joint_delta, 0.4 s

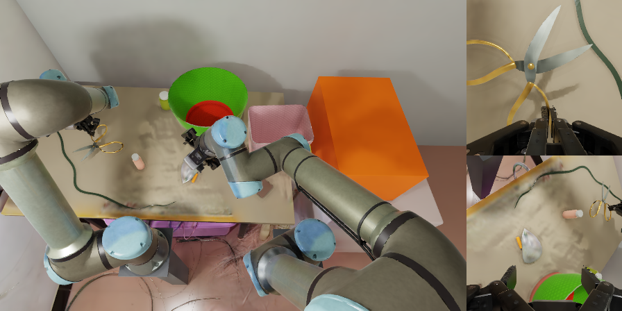R joints 118 -109 138 -147 -80 71, 282 94 278, 33 38 -87, 55 67 50, 88. L joints 110 -61 107 -136 -90 18, 495 583 78, -1 1 -100, -4 100 1, 5. Camera -173 -14 1051, 50 -2 -87, 0 -100 2

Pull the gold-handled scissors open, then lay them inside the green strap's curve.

R500500500500500500499 L500513501485500500495
